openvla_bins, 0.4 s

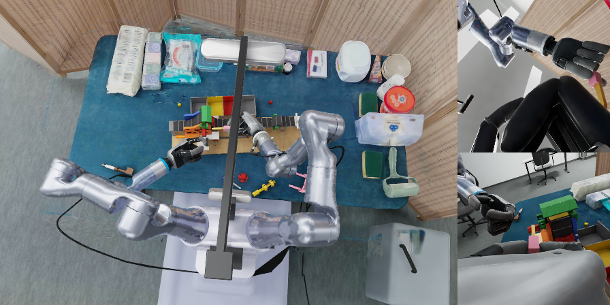R -4 -88 1194, -95 10 29, 8 -84 54, 14, tips -10 102 112, -23 123 133, -28 81 85, -45 82 78, -63 85 73. L -86 -23 1133, 83 -27 -48, 28 -54 79, 19, tips -5 94 116, 14 116 145, 16 84 79, 34 89 74, 51 87 66. Camera 1304, 0 -29 -96

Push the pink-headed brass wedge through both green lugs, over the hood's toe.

124 123 140 174 115 114 0 128 128 128 128 128 128 128 128 128 128 128 128 128 128 128 118 127 123 171 108 162 27 128 128 127 128 126 127 128 128 128 128 128 128 128 128 128
